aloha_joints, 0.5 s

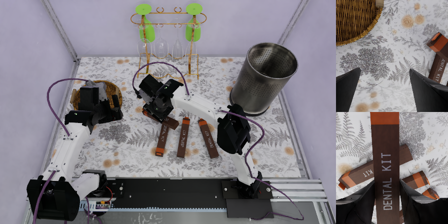R joints 52 121 110 -60 1 -2, 282 52 115, 22 24 -95, 81 -59 4, 34. L joints -3 62 50 -37 6 -15, 277 263 143, 65 -13 -75, 7 -97 23, 80. Camera -171 14 943, 50 1 -86, 1 -100 -1
[-0.058, 1.082, 0.868, -0.650, 0.110, -0.254, 0.88, 0.910, 2.112, 1.925, -1.049, 0.024, -0.037, 0.38]

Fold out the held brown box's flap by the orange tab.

[-0.364, 1.679, 1.510, -1.181, 0.218, -0.674, 0.88, 0.539, 2.070, 1.795, -1.148, -0.630, -1.297, 0.00]
